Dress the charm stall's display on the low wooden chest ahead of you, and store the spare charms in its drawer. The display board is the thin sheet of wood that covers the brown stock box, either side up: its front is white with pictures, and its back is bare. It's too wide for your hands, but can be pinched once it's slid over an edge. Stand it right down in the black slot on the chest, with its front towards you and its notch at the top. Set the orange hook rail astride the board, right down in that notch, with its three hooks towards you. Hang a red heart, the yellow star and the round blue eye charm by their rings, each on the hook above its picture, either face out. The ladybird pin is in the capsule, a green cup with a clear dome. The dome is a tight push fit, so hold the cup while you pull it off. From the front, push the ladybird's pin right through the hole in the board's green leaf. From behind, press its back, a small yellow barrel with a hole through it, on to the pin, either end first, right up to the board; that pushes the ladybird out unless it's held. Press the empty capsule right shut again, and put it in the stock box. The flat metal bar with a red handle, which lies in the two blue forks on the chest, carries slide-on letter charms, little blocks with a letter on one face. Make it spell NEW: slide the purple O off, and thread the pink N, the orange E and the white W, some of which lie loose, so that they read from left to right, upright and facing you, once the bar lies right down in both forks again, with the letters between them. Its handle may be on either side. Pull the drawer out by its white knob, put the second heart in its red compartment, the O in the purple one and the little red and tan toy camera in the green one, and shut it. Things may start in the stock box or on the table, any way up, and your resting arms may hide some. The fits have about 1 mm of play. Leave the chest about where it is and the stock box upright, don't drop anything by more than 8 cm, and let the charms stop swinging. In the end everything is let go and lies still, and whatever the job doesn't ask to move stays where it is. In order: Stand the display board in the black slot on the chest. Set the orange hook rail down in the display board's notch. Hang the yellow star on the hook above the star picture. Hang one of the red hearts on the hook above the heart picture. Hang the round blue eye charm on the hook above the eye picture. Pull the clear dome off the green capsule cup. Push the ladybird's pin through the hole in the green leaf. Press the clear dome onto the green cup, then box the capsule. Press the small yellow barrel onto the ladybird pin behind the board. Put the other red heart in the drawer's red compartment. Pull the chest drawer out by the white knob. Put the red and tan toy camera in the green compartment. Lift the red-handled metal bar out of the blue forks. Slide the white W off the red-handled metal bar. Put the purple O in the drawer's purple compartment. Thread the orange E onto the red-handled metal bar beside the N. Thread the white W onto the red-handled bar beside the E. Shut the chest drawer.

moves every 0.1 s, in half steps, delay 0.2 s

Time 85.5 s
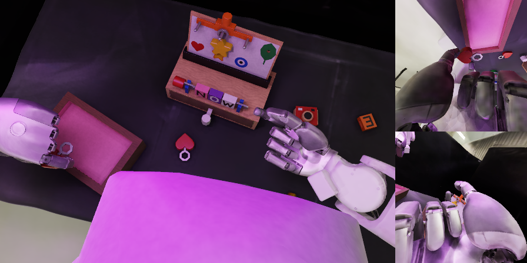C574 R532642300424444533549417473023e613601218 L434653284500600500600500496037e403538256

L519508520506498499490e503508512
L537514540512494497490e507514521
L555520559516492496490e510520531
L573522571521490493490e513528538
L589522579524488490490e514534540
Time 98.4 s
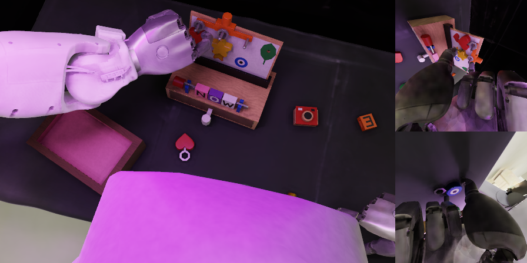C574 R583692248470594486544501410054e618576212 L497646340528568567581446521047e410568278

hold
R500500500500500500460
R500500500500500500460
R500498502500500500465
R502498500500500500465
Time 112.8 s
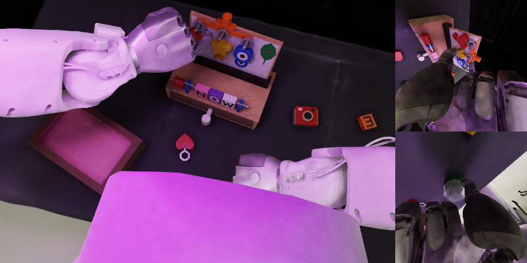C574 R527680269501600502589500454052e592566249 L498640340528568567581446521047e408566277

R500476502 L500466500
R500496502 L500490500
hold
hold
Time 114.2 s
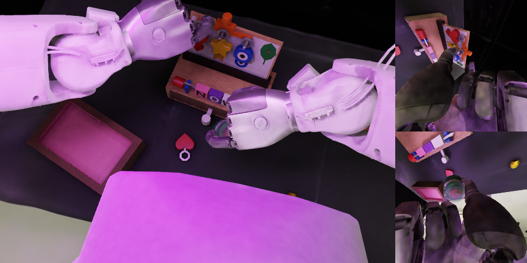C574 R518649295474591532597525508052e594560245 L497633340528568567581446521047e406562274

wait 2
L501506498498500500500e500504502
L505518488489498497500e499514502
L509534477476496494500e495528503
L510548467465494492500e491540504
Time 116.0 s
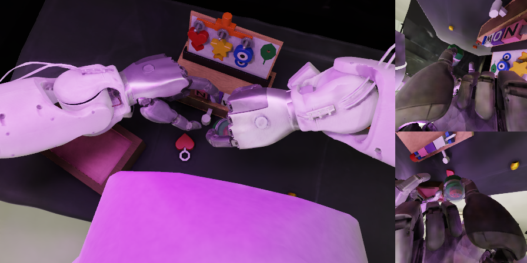C574 R518649296474591532596525509052e594560245 L503652303568568473554479582047e393596265

L488486493481494482500e489512482
L491492496489496490500e493508489
L496498499e497502497
hold
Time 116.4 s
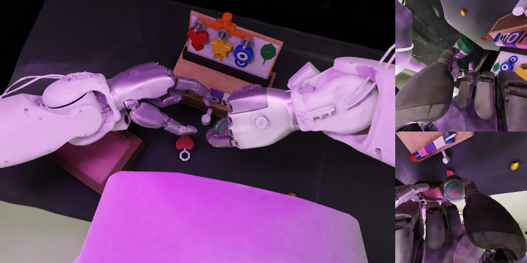C574 R518649296474591532596525509052e594560245 L501649301577554467548485587047e391599261

hold
hold
hold
L511506495500500500522
L520512491500500500522
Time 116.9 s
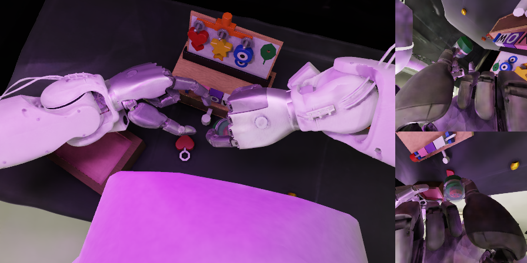C574 R518649296474591532596525509052e594560245 L501649301577554467548485587047e391599260

L520516491500500500511
L519514493
L517512494
L515510492
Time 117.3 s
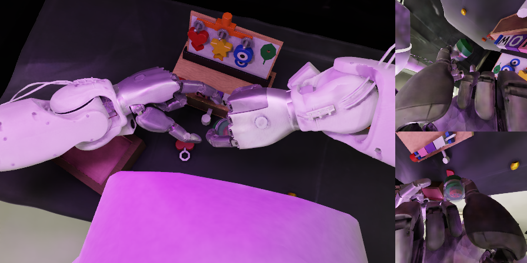C574 R518649296474591532596525509052e594560245 L505651300578554467548485587068e392601262

L513508495
L511508495
L511508495
L511508495
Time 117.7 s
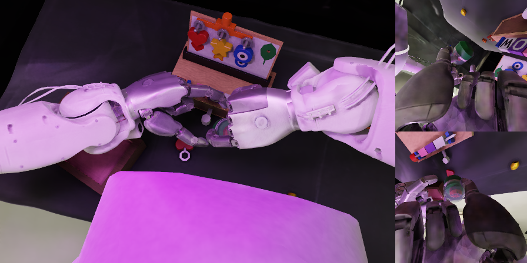C574 R518649296474591532596525509052e594560245 L508653299578554467548485587068e394603263

L509508496498502500500
L507508496
L507506496
L507504496
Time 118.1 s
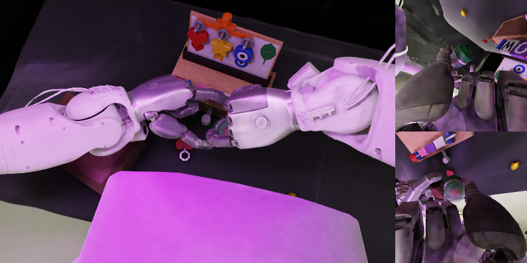C574 R518649296474591532596525509052e594560245 L510655298577553466548486586068e396604264

L508504498
L506504499
L503506497
L505506497
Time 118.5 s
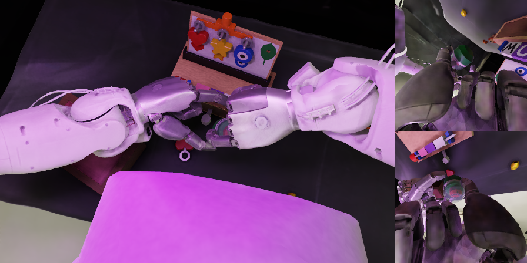C574 R518649296474591532596525509052e594560245 L511655297577553465548486586068e397605264

L506504499
L506504499
L505504497
L503504497
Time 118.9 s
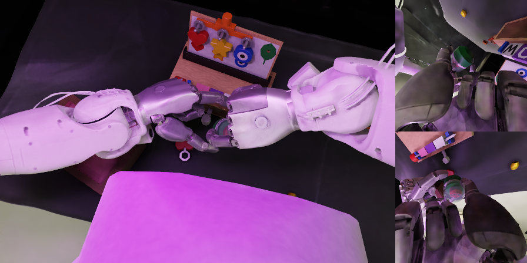C574 R518649296474591532596525509052e594560245 L512656297577553465548486586068e397605265

L504504499
L506504499
L505504497
L503504497
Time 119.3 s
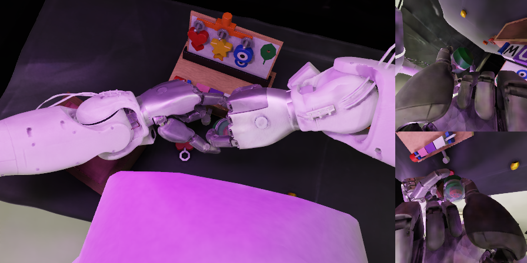C574 R518649296474591532596525509052e594560245 L513657296577553465548486586068e398606265

hold
hold
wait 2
L500500500500500498460
L500500500500500498460
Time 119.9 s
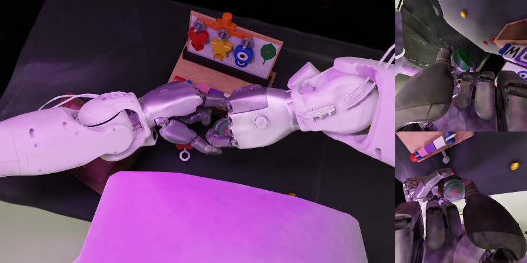C574 R518649296474591532596525509052e594560245 L514657296577553465548486586068e398606265

L500500502500500500460
L500500502500500500460
L500500500500500500460
hold
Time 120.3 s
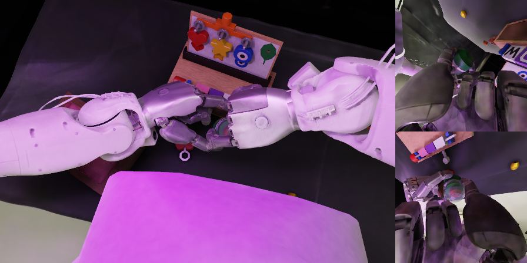C574 R518649296474591532596525509052e594560245 L514657296577553465548486586052e398607265

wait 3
R501492498
R505482495
R508470490
R509464487e502466481
R512466489e498464482
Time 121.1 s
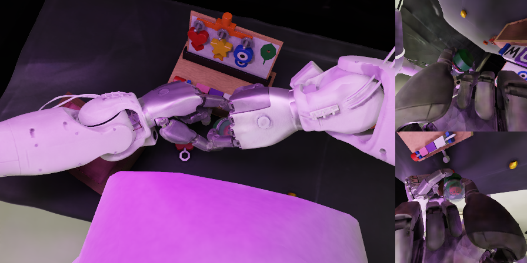C574 R518646295474591532596525509052e595558243 L514657296577553465548486586052e398607265

R510468491
R505484497
R502496500
hold
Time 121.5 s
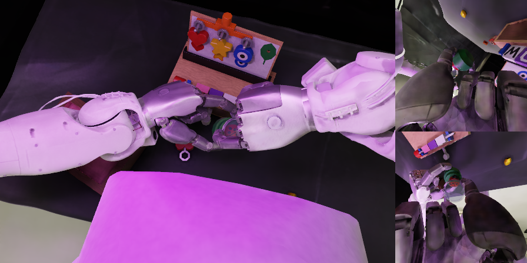C574 R520639293474591533596525509052e596552239 L514657296577553465548486586052e398607265

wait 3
R529478493
R559456488
R537470493
R508494498e499490494
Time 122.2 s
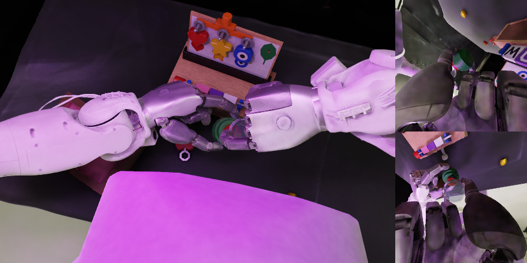C574 R527635291474591532597525509052e598551236 L514657296577553465548486586052e398607265

Re492492502
hold
hold
hold
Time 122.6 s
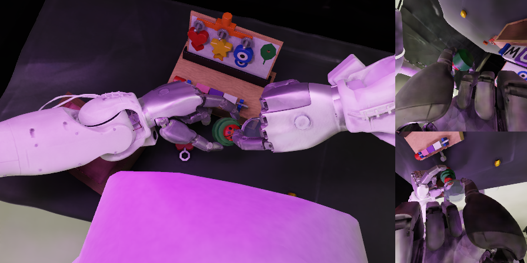C574 R528634291474591532597525509052e599550233 L514657296577553465548486586052e398607265

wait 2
R519524510492514500490e501510506
R572592524473548500490e510538514
R634670519455580494490e519568520
R678712487449594484490e523582517
R682702452453584476490e519576510
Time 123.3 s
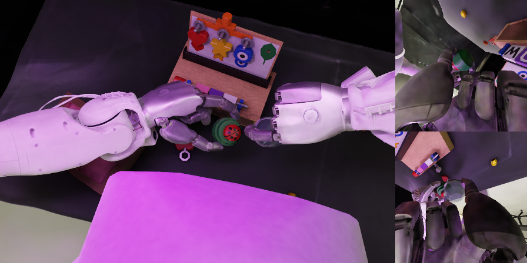C574 R543653295484596522593522471052e601556235 L514657296577553465548486586052e398607265

R625632449469552481490e512550505
R552552475487520491490e504520501
R507508496
hold
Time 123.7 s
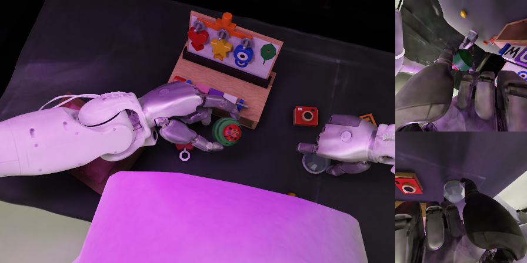C574 R569682287502600502574500433052e604567237 L514657296577553465548486586052e398607265

hold
hold
R500506500
R500512500
R500512500
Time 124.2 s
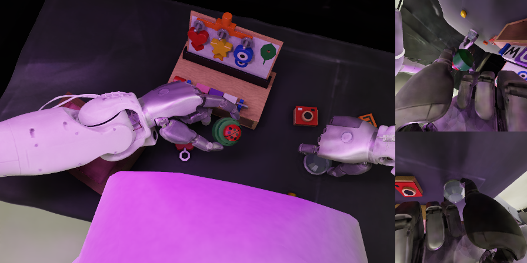C574 R570683287502600501574499432052e604568237 L514657296577553465548486586052e398607265

R500512500
R500510500
R500510498
R500508500
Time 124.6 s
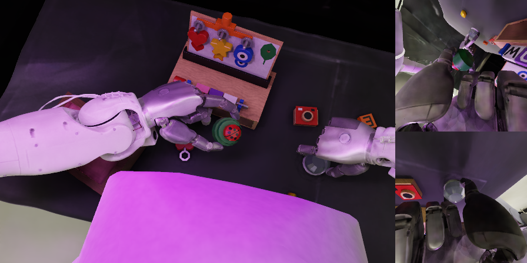C574 R570685287502600501574499432052e604570238 L514657296577553465548486586052e398607265

R500506500
R500506500
R500506500
R500506498
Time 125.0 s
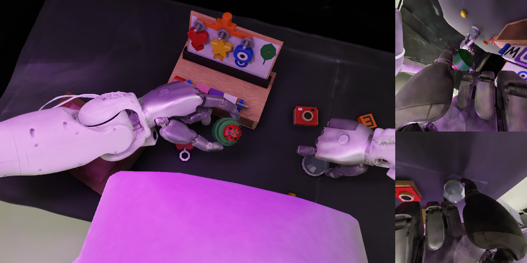C574 R570687287502600501574499432052e603571239 L514657296577553465548486586052e398607265

R498508499
R498508500
R500506500
R500506500
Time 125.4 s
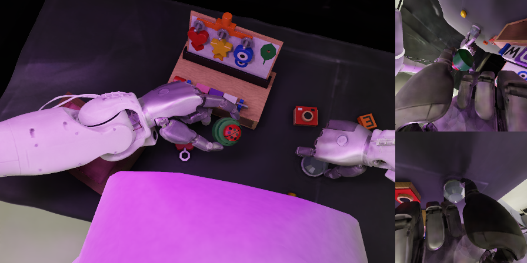C574 R570688287502600501574499432052e603572239 L514657296577553465548486586052e398607265

R500506500
R500506500
R500508500
R500506500
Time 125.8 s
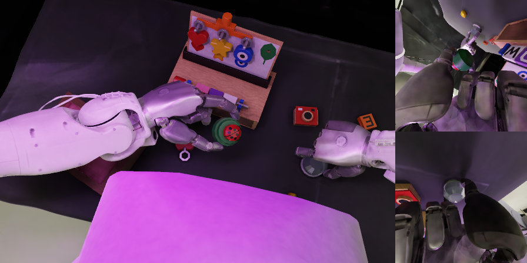C574 R570690287502600501574499432052e603573240 L514657296577553465548486586052e398607265

hold
hold
hold
hold
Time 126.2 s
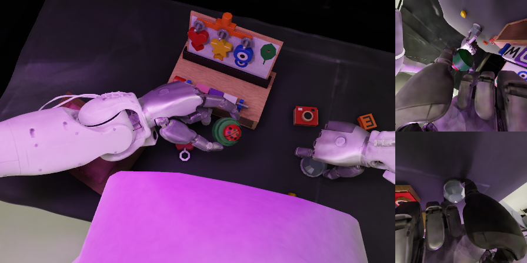C574 R570690287502600501574499432052e603574240 L514657296577553465548486586052e398607265

R498500500500500500517
R498500500500500500517
R500500500500500500514
hold
hold
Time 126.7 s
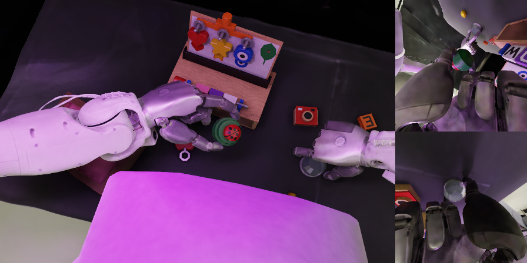C574 R570690287502600501574499433063e603573240 L514657296577553465548486586052e398607265

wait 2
R500464498
R500430498
R501452504
R500490502
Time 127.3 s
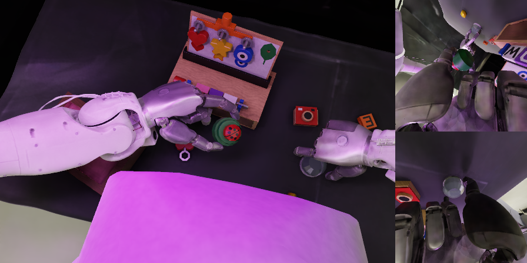C574 R570683287502600501574499433064e604570238 L514657296577553465548486586052e398607265

hold
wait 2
R495496497499504504500e503500497
R480488493497514515500e511500487
R462476489496528526500e520500472
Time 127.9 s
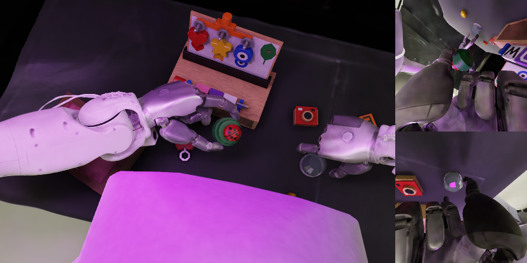C574 R570681287501600501573500432064e605567235 L514657296577553465548486586052e398607265

R450462488494542536500e527500460
R444448489492550545500e531502451
R440438492490554550500e533506442
R443430495486558553500e532508439
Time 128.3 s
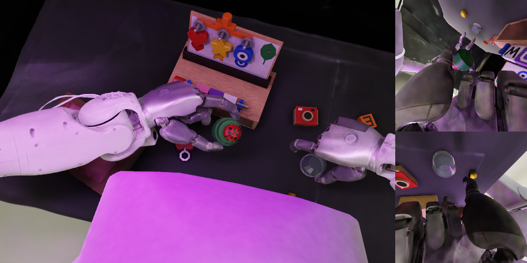C574 R559673284475597500548513413064e610568228 L514657296577553465548486586052e398607265

R452426499484558553500e530510437
R459426502486554551500e526512438
R467432500485546547500e521514443
R475444500485538541500e515514453
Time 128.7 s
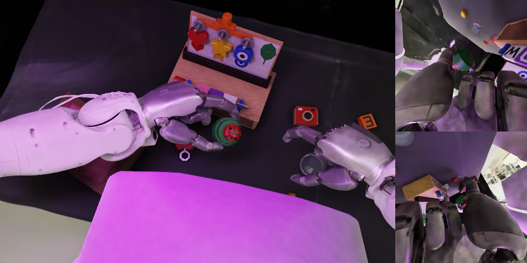C574 R548658283440579508502512401064e616569216 L514657296577553465548486586052e398607265

R484458500489528530500e510510465
R492476500494516516500e505506478
R498490500498506507500e502502491
hold
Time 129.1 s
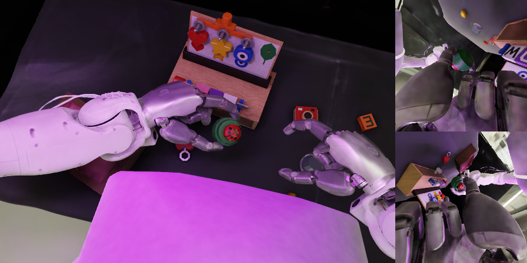C574 R544649283426565516479501402064e619571208 L514657296577553465548486586052e398607265

hold
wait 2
L513504495497498495490e506512501
L545512481489492482490e527542500
L579520462478484470490e550576494
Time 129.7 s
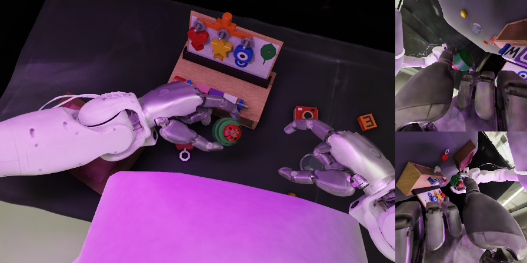C574 R544648283425565517479501402064e619572207 L514658296578552465548486587052e400608265

L597528450469478464490e566598482
L591528451467474465490e570600466
L572524458470474470490e560584459
L543516473479482482490e539552468
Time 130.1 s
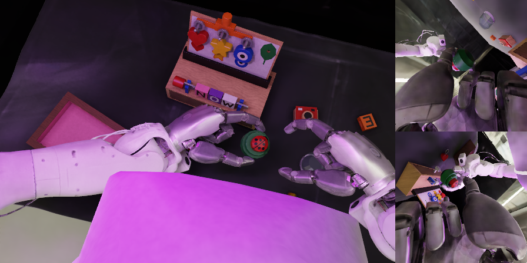C574 R544648283425564517479501402064e619572207 L530662288591528471533493594052e409622263

L518506487492494494490e515520486
L503500497
hold
hold
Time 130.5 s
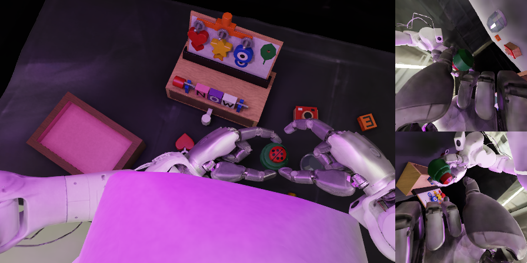C574 R544648283425564517479501402064e619572207 L538665284596515478522501598052e417633257

hold
R496506501500500498481
R494512501500500498481
R494514501500500500492
R496512501
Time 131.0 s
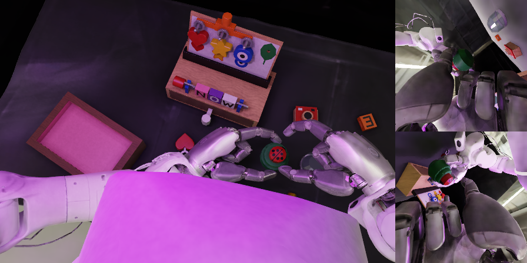C574 R543649283426565517479500402045e618572208 L538665284596515478522501598052e417633257

R496510501
R494510501500500498500
R496510501
R497508503
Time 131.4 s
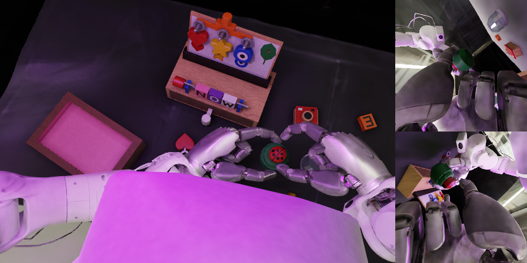C574 R542652284426565516479500402045e618572211 L538665284596515478522501598052e417633257

R496506501
R498506500
R498506500
R496506501
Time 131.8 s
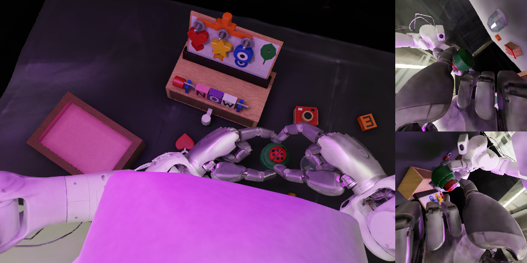C574 R542653284426566516479500402045e617573213 L538665284596515478522501598052e417633257

R496506501
R498506500501500498500
R498506500
R496506501e503512497
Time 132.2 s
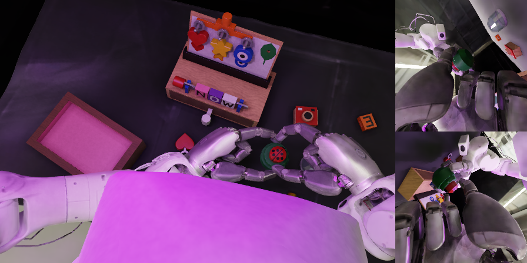C574 R541654284426566516479501402045e617573215 L538665284596515478522501598052e417633257

R496506501e503514495
R498506500
R498506500
R500504500
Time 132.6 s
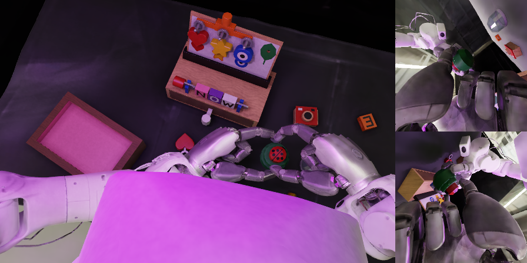C574 R540656284427566517479501402045e617575215 L538665284596515478522501598052e417633257

hold
hold
hold
R500500502500502500460
R500500502500502500460
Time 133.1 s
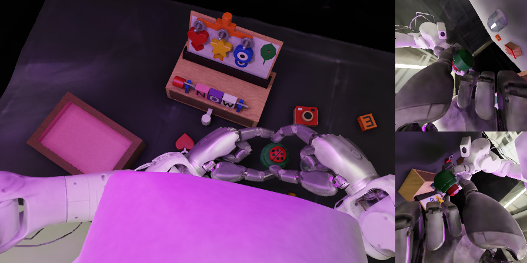C574 R540656284427566517479501402045e617575215 L538665284596515478522501598052e417633257

R502502501500500498475
R500502500500500500475
R500500500500502500475
hold
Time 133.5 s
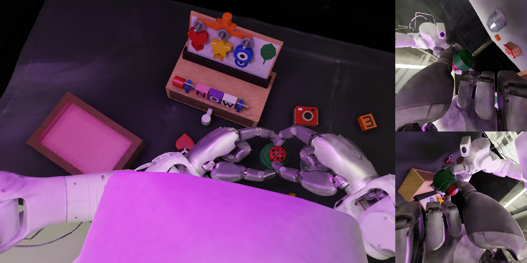C574 R540656284427566517479501402028e617575215 L538665284596515478522501598052e416633257

hold
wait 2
R500490500
R500478500
R498464500
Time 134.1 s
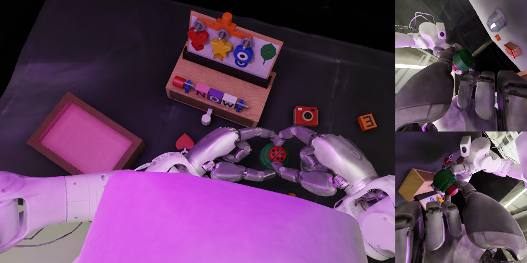C574 R540655284427566517478501402028e617574214 L538665283596514478522501597052e416633257

R498454500 L499504502
R498458500
R500464500
R500480500
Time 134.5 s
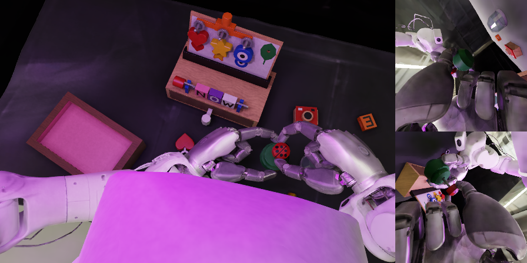C574 R540648284427566517478501402028e618572210 L538665284596515478522501597052e417633257

R498494500
hold
hold
L497504503492494500490e499498504
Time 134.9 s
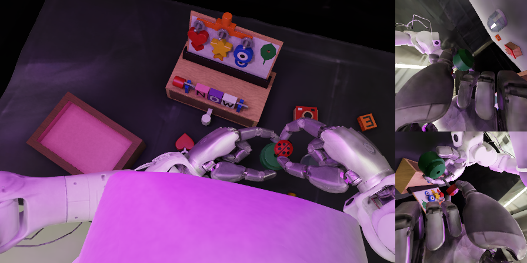C574 R540645284427566517478501403028e619571207 L538665284596515478522501598052e416632258

L485518508477484499490e498490511
L474534512470476503490e496486515
L476532510477480506490e497488511
L489516505490492502490e499496504
hold
